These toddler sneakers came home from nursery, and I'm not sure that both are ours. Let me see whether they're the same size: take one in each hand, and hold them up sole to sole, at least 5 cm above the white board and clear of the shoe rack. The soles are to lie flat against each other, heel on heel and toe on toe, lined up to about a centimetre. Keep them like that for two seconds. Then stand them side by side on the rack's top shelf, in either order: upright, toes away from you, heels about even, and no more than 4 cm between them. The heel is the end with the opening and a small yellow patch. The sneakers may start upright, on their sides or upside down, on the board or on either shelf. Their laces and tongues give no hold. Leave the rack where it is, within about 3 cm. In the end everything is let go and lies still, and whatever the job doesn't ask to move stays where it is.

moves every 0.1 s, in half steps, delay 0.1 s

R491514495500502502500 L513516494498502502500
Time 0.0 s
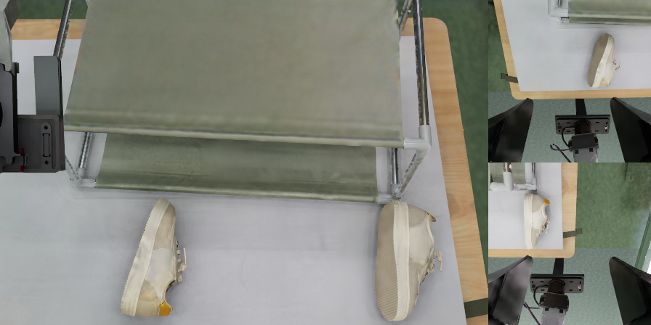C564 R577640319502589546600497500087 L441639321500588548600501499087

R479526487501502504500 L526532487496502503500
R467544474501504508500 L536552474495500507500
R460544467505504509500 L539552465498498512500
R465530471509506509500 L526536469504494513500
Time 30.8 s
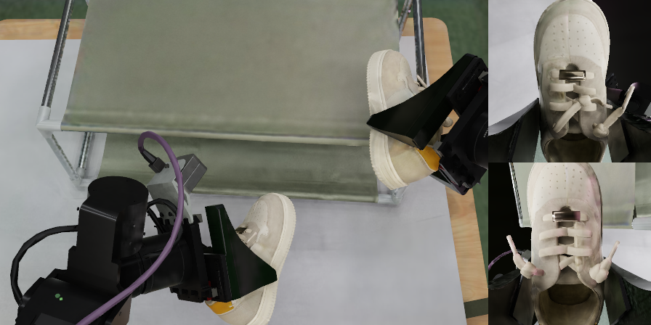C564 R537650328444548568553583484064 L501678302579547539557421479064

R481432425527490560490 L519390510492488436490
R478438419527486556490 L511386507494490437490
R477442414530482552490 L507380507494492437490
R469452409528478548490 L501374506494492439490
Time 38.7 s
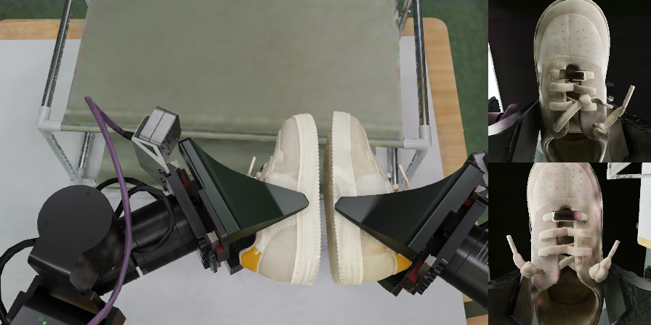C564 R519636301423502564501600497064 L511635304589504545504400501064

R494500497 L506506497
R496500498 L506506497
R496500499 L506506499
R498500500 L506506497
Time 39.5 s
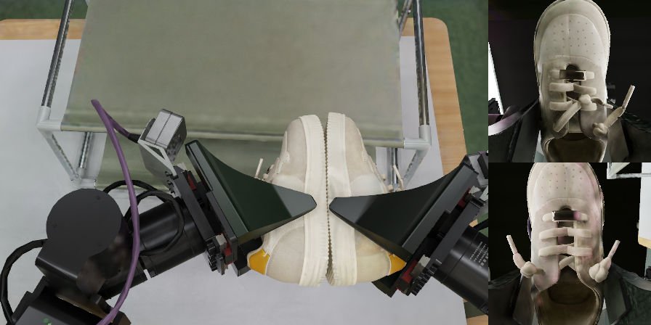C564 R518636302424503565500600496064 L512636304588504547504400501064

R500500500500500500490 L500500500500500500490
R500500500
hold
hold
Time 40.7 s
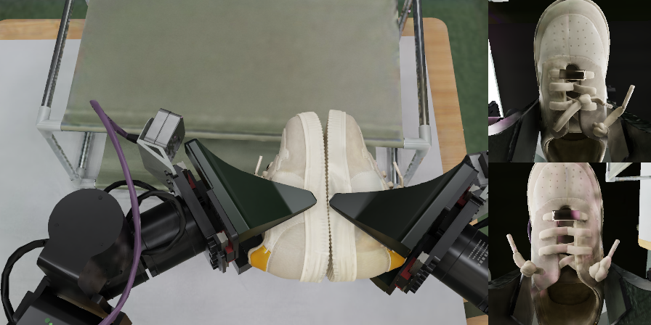C564 R518636302425503566500600495064 L512636305588505548504400502064

R499498496
R499498496
R499498496
R499498496
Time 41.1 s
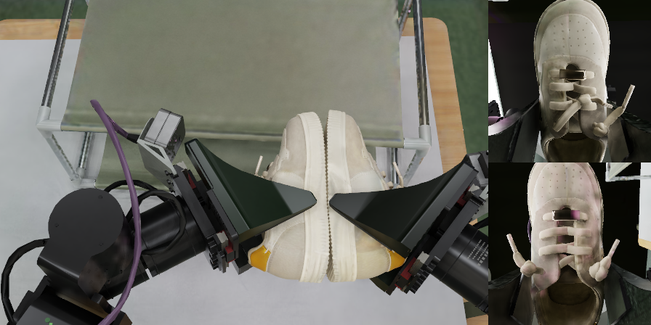C564 R518636302424503565500600495064 L512636305588505548504400502064

R499498496
R499498496
hold
hold
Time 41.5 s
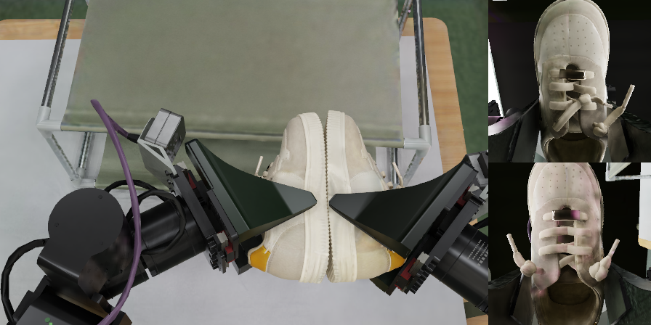C564 R518636302424503565500600495064 L512636305588505548504400502064

hold
hold
hold
hold
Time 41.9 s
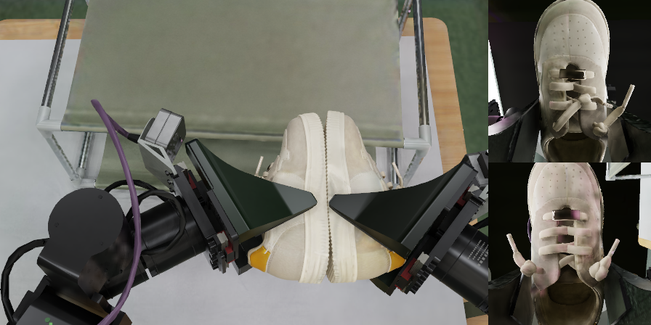C564 R518636302424503565500600495064 L512636305588505547504400502064

hold
hold
R514500500 L484500500
R530500500 L468500500
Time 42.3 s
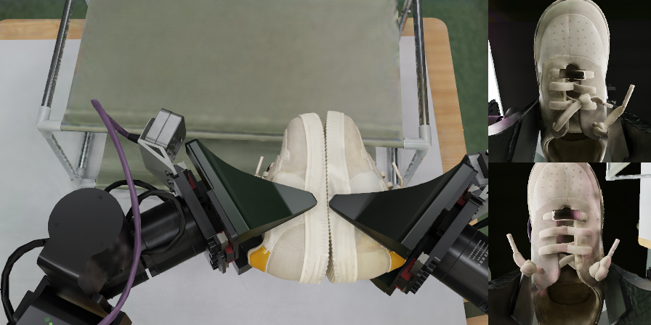C564 R518636302424503565500600495064 L512636305588505547504400502064

R549500510501504492490 L453504520497498512490
R562504520500508486490 L444510541493494521490
R548506532497508475490 L462516562491494535490
R533516544494506467490 L482534576486496547490
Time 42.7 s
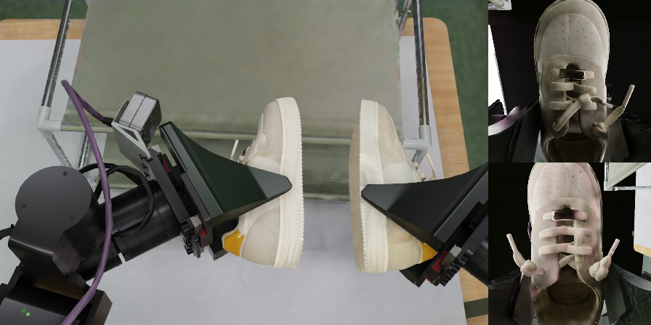C564 R528633305428504570505600499064 L505631311587508549510400500064

R514528536491504475490 L493546554485498540490
R511542540490506470490 L493558554484494544490
R512548546488512466490 L491558555488490549490
R515540558491514459490 L491554573491488557490
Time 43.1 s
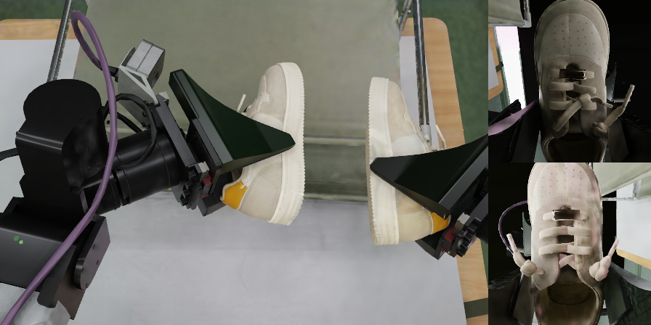C564 R529635312429516569518598496064 L507633321585525547527404503064

R514540562492516453490 L490560577492488562490
R516552563490516450490 L486570565492490565490
R519560559486516448490 L481574556491492567490
R521556555488514448490 L474574549491494567490
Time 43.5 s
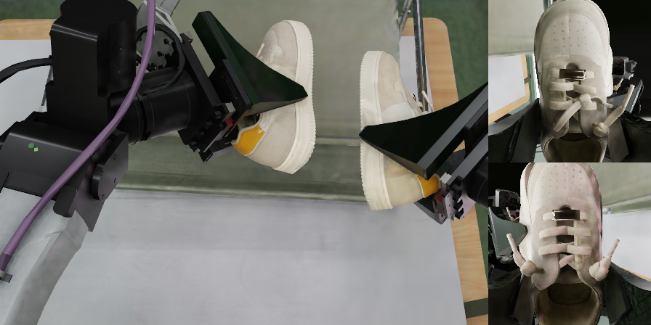C564 R530638322437531571537592493064 L508634334575544549550413503064

R521554553488512448490 L468574542493494570490
R522556549488512448490 L461574537493496570490
R522554545489510446490 L458574531493498570490
R524552545489508446490 L450572528493498572490
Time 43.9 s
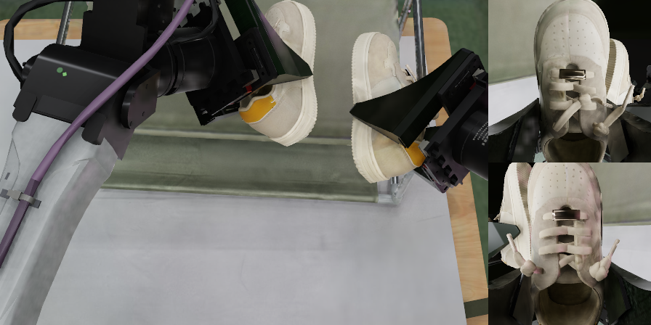C564 R530642331447545572557582490064 L508638343561561550571429500064

R526550546491508446490 L446572525493498572490
R527550544489506446490 L441572521491500571490
R527548542489506444490 L435570518491500573490
R529546544489506444490 L431570517491500573490
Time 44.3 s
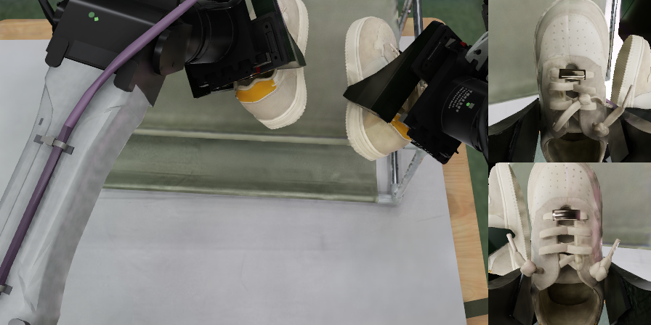C564 R531645339458557571573567489064 L505643350544574551587450498064

R531544544489506442490 L428568515491502573490
R534546547487504440490 L424568512488502575490
R536546549488504438490 L420566514488502575490
R538546549486502436490 L422570514489500571490
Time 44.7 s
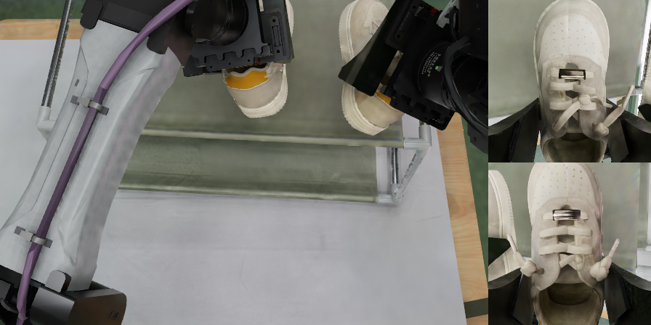C564 R532648348472566570587548489064 L501648356525582552596474495064

R541548545484502435490 L426572513487500567490
R537542525486504450490 L435560502487498553490
R538542515486502452490 L447556503489498543490
R539540507483502456490 L456554500490498535490
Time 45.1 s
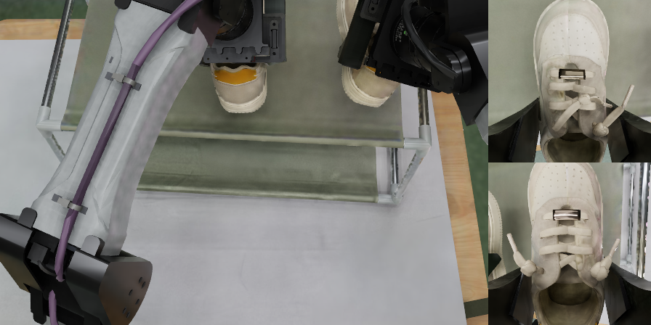C564 R535651356486572568595529490064 L496654360510586551599492494064

R535534512485500456490 L463554503490498529490
R530536506486502464490 L467554504491498527490
R529538496486502468490 L471556504489496525490
R527532491485502472490 L473558507491496523490
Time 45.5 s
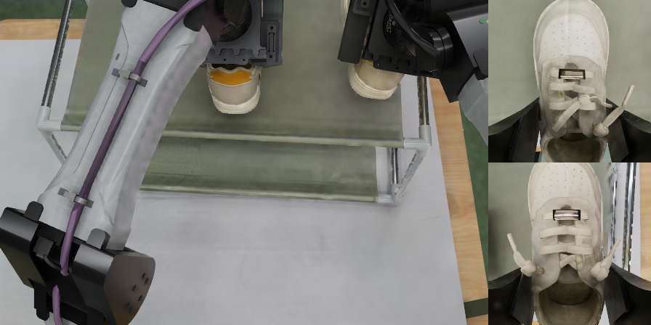C564 R536653359494574566598516491064 L495657361507586550600496493064

R525528495487502474490 L475556507491496521490
R523528495487502474490 L477552507494496519490
R523530493487502476490 L477550509494496519490
R523532493487502476490 L477552509494496519490
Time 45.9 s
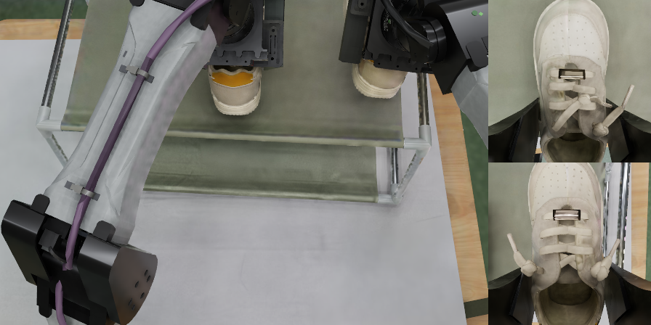C564 R537653360497576565599511492064 L496659362506586550600497493064

R523528493489502478490 L475550505492496519490
R521526491488504480490 L474548501491496521490
R517524490490504483490 L472544498491496521490
R518524488490504485490 L472542498491496521490
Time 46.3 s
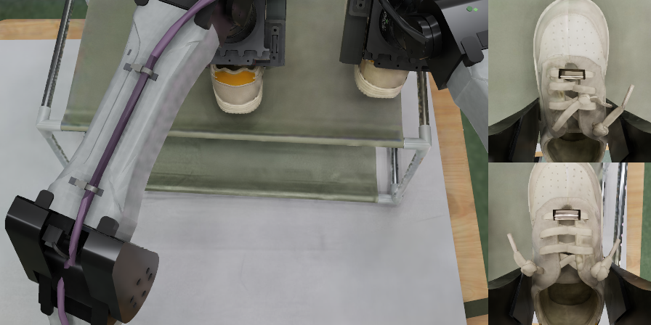C564 R538654361499576565599508493064 L496661363506586550600497493064

R516524488490504485490 L472540496492496519490
R518524488490504485490 L472540496492496519490
R518524488490504485490 L472538496492496519490
R518524488490504485490 L472538496492496519490
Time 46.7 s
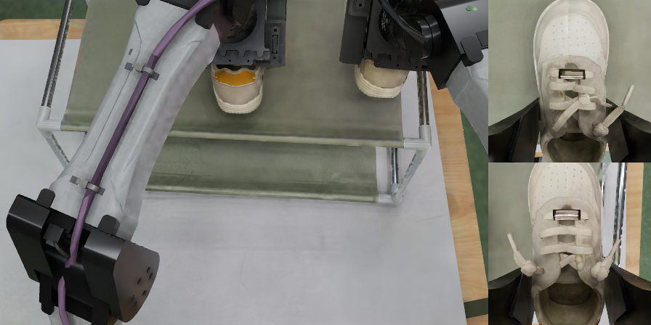C564 R538654361499576565599508493064 L496661363506586550600497493064

R516524488490504487490 L472538496492496519490
R518524488490504487490 L472538496492496519490
R515522490492504487490 L472538496492496519490
R513518492491504489490 L474536495492496519490
R511518491491504489490 L478526495494498513490
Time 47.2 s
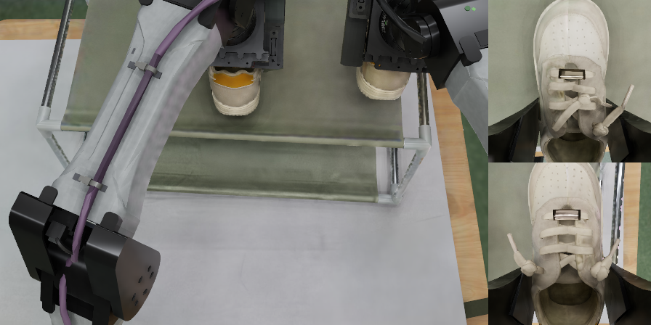C564 R539655360501577564600506492064 L495664363502588548600501494064

R511518493493504491490 L485512494497498510490
R511518493493504491490 L489502495499500506490
R511516493493504491490 L489500495
R511516493493504491490 L489502495
R511516493493504491490 L489502495
R511516493493504491490 L489502495
R511516493495504491490 L489502495
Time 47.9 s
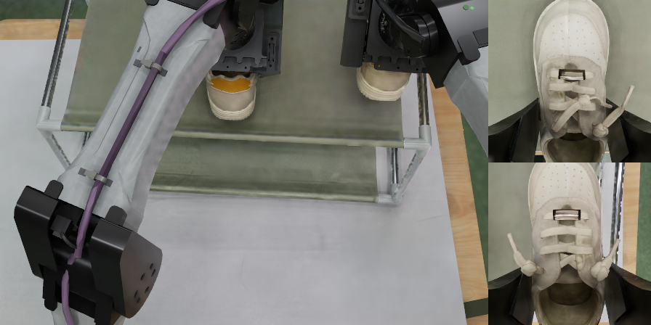C564 R539655360501578563600505492064 L494666363500588547600503494064

R511514493495504491490 L489502495
R507510495497502494490 L489502495
R507510495497502496490 L489500495
R505510495 L489502495
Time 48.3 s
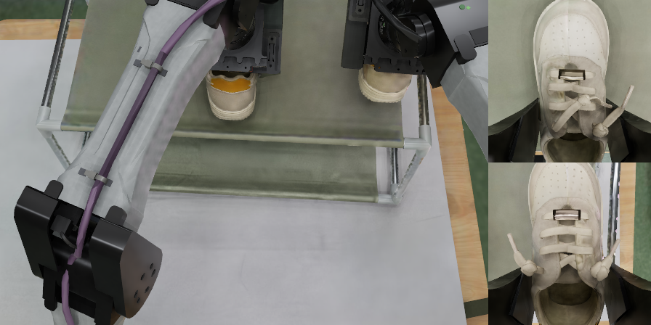C564 R539656360504578563600503491064 L494666363500588547600503494064

R505508495 L489502495
R505508495 L489502495
R505510495 L489502495499500506523
R504508497 L489500495499500506523
R504508497 L489500495499500506521
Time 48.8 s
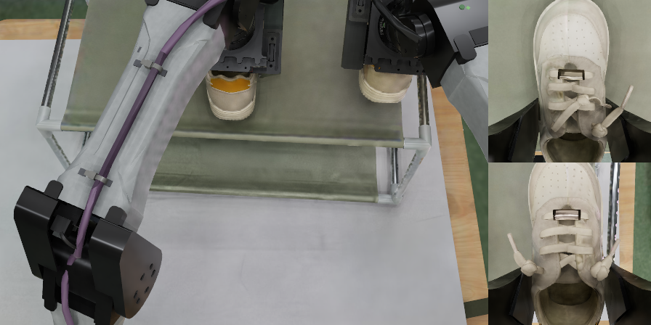C564 R539656360504578563600502491064 L494666363499588547600504494085

R504508497 L493496493
R504508497 L495496493
R504508497 L497496494
R504508497 L497494494
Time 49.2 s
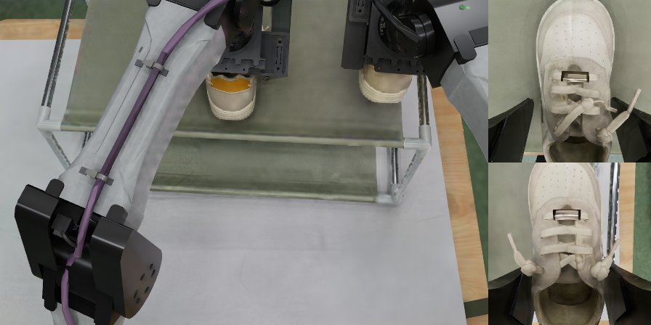C564 R540656360504578562600502491064 L493667363498588547600505494086

R504508497 L496482481
R502508496 L496470469
R498506498 L496452451
R494506499 L494434433
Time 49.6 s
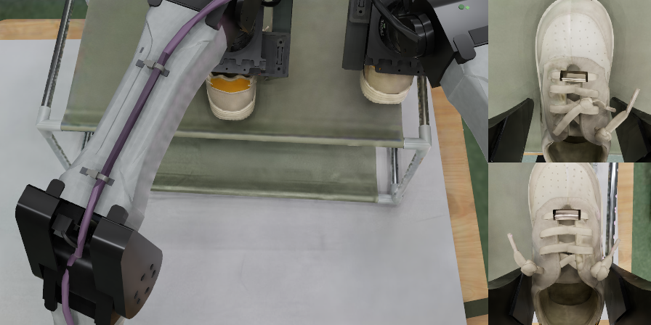C564 R540656360505578562600501490064 L494666363498588547600505493086

R485500504502510498490 L489416414
R479492507508520497490 L484404403
R481486508510522499490 L480420417498494498500
R479470509514522502490 L467420423498496498500
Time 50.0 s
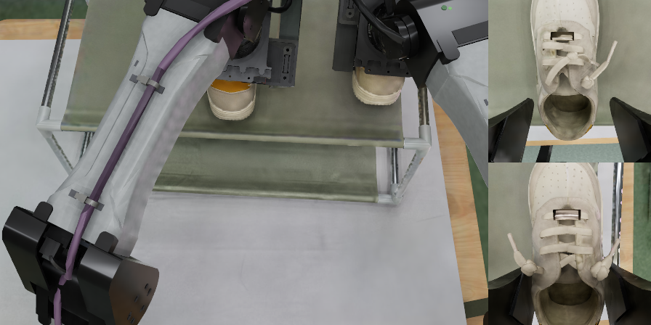C564 R536657360509577563599499488064 L495657354499588548599506491086

R478458511518522504490 L455418428498500498500
R478458511518520504490 L454418432
R471468504512512503490 L439416442504508499500
R468480500506506503490 L419422453508514499500
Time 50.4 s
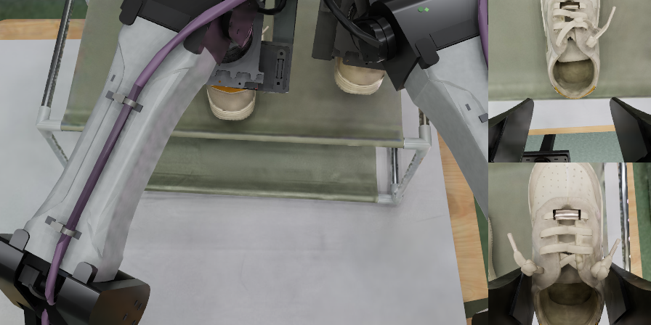C564 R531651361512572568598501482064 L491649349500587550599506490086

R464488499502500502490 L404428460508518501500
R474494497 L430448465504516499500
R469510494496496501490 L438476478500510498500
R461522493490494499490 L437502486494504499500
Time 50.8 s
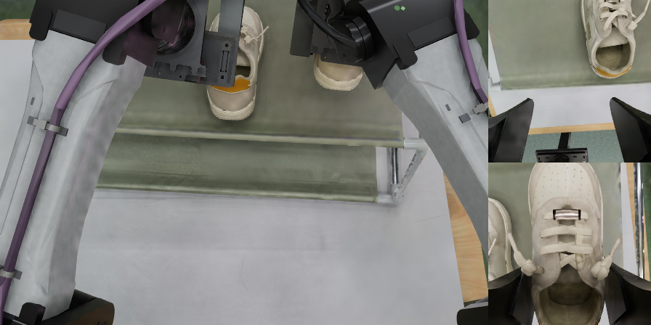C564 R526650361510572569599502484064 L478641347500584554599509486086

R449534491488490498490 L424512496494498497500
R461526493490492499490 L446496499
R475530489490496501490 L458492495501496492500
R487526492494498501490 L469492490501496490500
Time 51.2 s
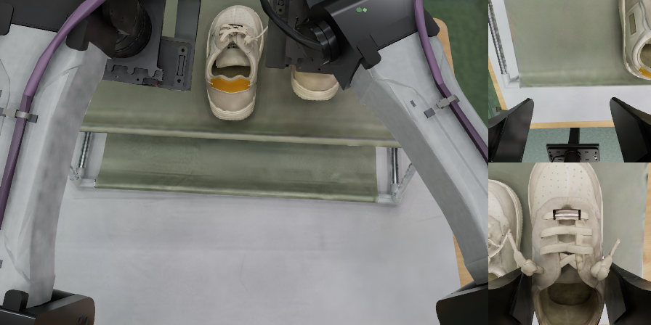C564 R519655360508576565599498489064 L466646349495587549599511490086

R489526495494498501490 L465498488498494488500
R485532494494498501490 L464500485497492490500
R484532496494498501490 L473494487499494490500
R488538498496498503490 L492488485501498490500
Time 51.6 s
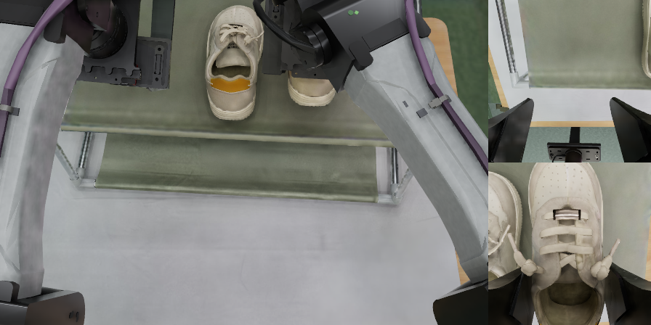C564 R518657359508577564600497491064 L460650349494589546599509494086

R490536501 L500480486503500490500
R492534503 L504478486503502490500
R491518505503500506490 L502478484503502490500
R489510507505500509490 L502478484503502492500
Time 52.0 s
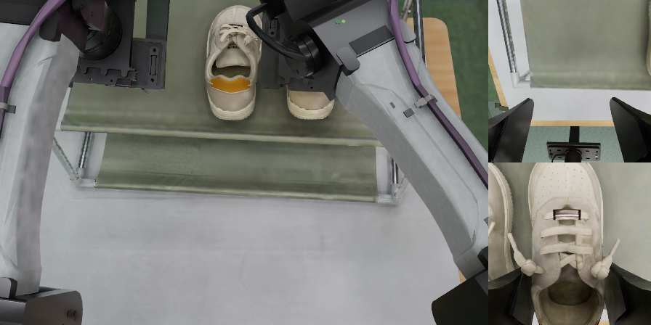C564 R518664359510579561599494491064 L460650349495589545599508494086

R491508505505500509490 L502478486503500492500
R492502503505500509490 L502478486505500493500
R492496503505500509490 L502478484505500493500
R494494499505500509490 L502478484503500492500
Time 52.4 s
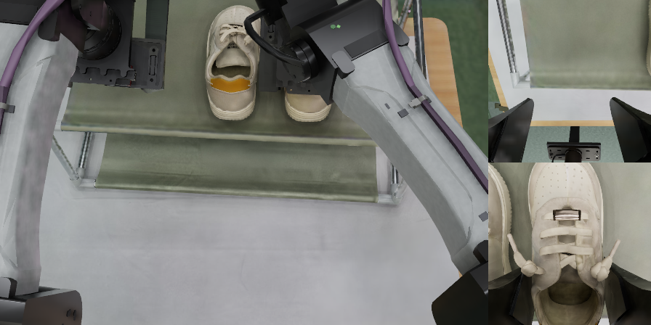C564 R518666359510579561599495491064 L460650349495589546599508494086

R494494497503500506490 L502478484503500492500
R494494497503500506490 L502478484503500492500
R497494496503500506490 L502478484503500492500
R497494496503500506490 L502478484503500492500
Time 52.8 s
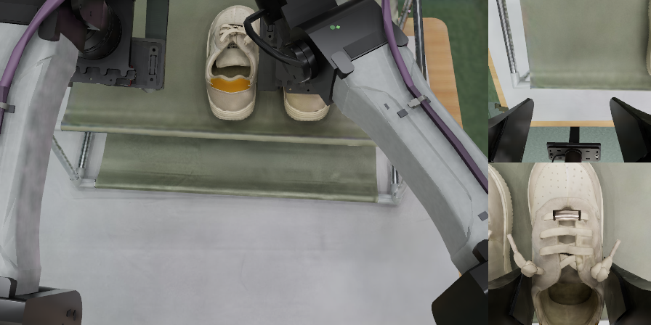C564 R518666360509578562599495491064 L460650349495589546599508494086

R497494496503500506490 L502478484503500492500
R497494496501500506490 L502478484503500492500
R497494494501500506490 L502480486
R497494494501500506490 L502486488
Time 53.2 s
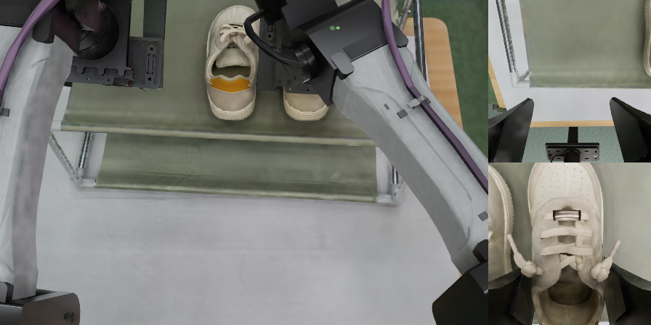C564 R517666360509578562599495491064 L460648349498588547600506494086

R497494494501500506490 L501492490
R497492494501500506490 L501494492
R497492494501500506490 L501494492
R497492494 L499494492
R497492494501500506490 L499494492
R497492494501500506490 L499494492
R497492494501500506490 L499494492
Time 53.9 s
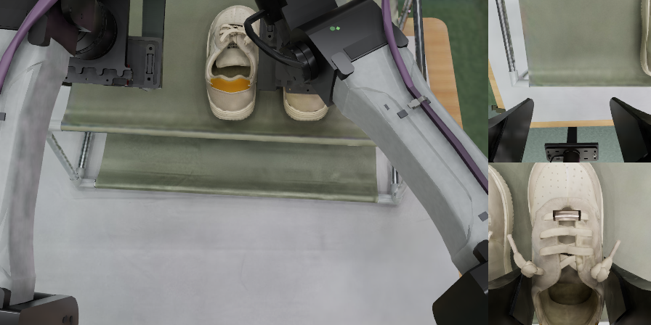C564 R517666360509578562599496491064 L460648349498588547600505494086

R497492494 L499494492
R497492496 L501494492
R499492496 L501494492
R500492498 L501498492
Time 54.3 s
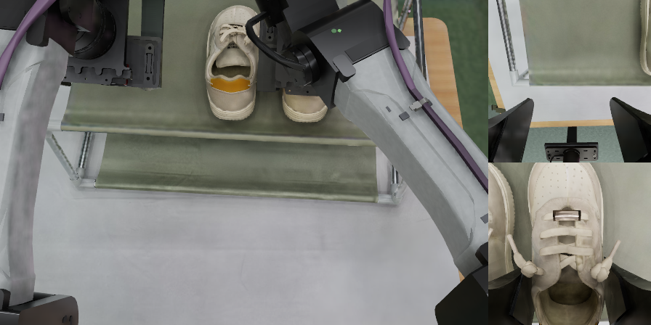C564 R517666360508578562600497491064 L460647348498588547600505494086

R500492498 L501500494
R500492498 L501500494
R500492498 L501500494
R500492498 L501500494
R500492498 L501500494
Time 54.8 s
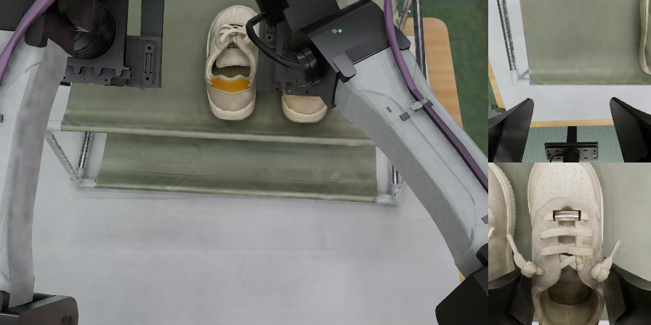C564 R517666359507578562600498491064 L460647348498588547600505494086

R502494500 L501500494
R504494501 L501500496
R504496501 L501500496
R504496501
R504496501
R504496502
R504496502
R504496502
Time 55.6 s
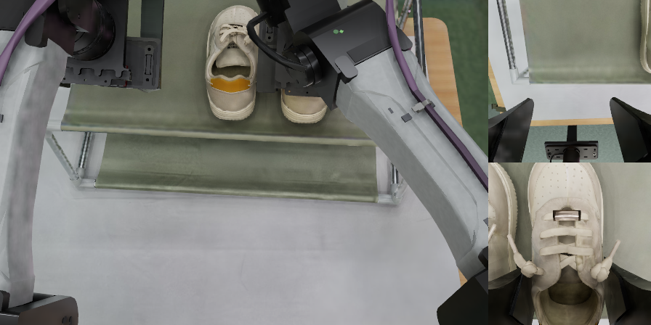C564 R517665359506578562600499491064 L460647348498588547600505494086

R504496502
R504496502
R504496502
R504496502
R502496502
R502496502
R502496502502500498520
R502496502502500498520
R502496502502500498519
hold
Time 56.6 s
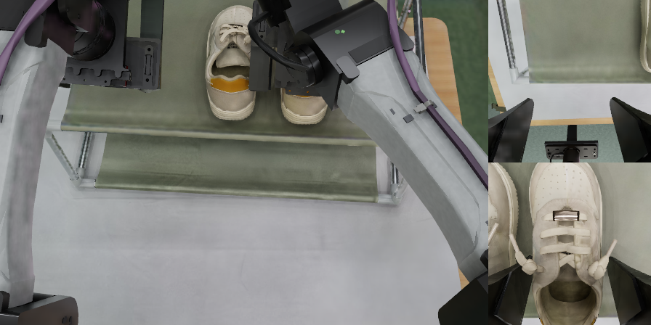C564 R517664359506578563600499491083 L460647348498588547600505494086

R502508502
R502510502
R502510502
R501496490
R501482478
R499454460
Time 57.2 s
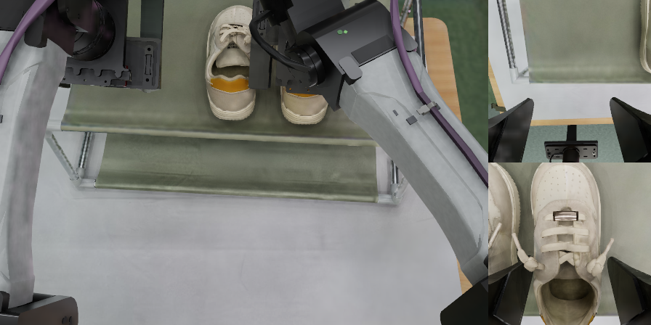C564 R517663359506577563600499491083 L460647348498588547600505494086

R498428439
R497406431
R501402428494502497500
R508420435491504495500
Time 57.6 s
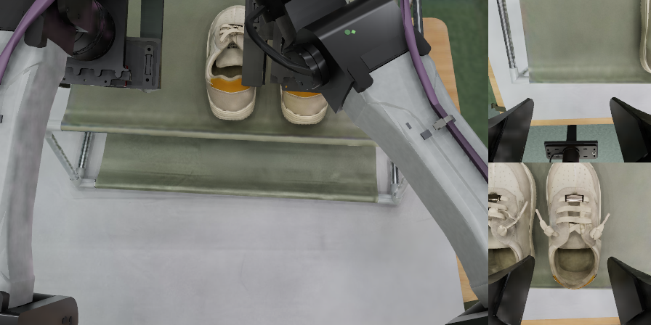C564 R514648353503574567600503493083 L460647348498588547600505494086

R514446441487504490500
R513498457481504488500
R509542473476502483500
R506566485474502483500
